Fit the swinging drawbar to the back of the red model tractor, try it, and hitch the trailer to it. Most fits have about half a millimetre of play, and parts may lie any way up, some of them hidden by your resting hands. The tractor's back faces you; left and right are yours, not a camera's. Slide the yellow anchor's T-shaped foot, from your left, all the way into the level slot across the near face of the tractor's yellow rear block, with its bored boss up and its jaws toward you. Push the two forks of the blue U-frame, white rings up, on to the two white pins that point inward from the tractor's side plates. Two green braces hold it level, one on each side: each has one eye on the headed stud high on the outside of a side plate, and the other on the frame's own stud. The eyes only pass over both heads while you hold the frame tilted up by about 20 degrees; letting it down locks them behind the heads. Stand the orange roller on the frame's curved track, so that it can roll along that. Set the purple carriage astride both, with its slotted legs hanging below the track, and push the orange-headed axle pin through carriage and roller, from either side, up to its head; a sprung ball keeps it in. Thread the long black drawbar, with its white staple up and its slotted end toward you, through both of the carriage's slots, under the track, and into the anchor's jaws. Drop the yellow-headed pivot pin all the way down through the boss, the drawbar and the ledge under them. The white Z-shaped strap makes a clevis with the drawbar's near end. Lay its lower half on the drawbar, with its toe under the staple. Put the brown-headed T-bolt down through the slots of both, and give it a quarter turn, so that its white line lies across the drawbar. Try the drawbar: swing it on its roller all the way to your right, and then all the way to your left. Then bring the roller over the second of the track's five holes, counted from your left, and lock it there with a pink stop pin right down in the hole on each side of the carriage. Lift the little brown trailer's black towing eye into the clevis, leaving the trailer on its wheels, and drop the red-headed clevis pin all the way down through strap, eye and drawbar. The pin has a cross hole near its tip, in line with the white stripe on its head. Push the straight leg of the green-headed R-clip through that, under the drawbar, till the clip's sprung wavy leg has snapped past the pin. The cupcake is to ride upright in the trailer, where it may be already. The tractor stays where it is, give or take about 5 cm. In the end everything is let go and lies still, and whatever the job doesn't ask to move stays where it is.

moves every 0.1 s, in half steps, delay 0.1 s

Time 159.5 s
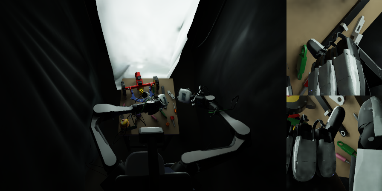C561 R584768397499600501590501456024 L528777382490599493576512564030

R527502493496506499500 L540508475501508499500
R510500499 L536506479501506499500
R504500499 L531506481501506499500
L528506483500506497500
L524504488
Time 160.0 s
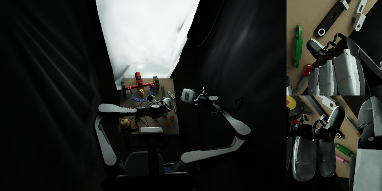C561 R587768396499600499589500454024 L535779377491599494579511560030

L518504490501504499500
L517504492
L516504490
L516504490500504500500
L516502493
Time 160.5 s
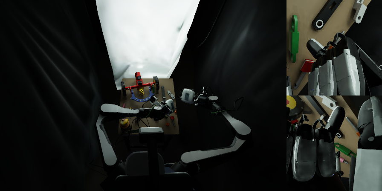C561 R587768396499600499589500454024 L539779375492600495581509558030

L509502497
L504502499
hold
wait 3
L504516499500502497500
L507530499501502496500
